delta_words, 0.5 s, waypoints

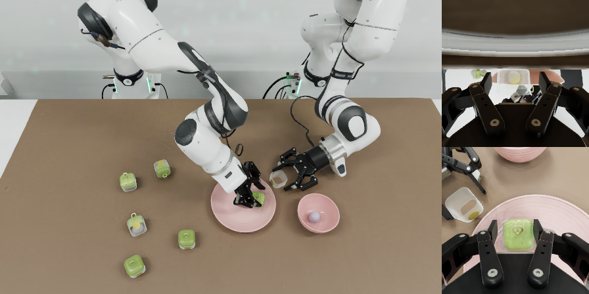R 138 838 432, 62 78 -9, -28 11 -95, 54. L 213 863 505, -85 38 -37, 40 0 -92, 72. Camera 880, 2 81 59, 100 -2 0

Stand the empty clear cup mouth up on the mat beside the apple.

R left 30 up 50 near 20 tipaway 0 close 1 L right 2 up 4 away 2 tipaway 0 close 52
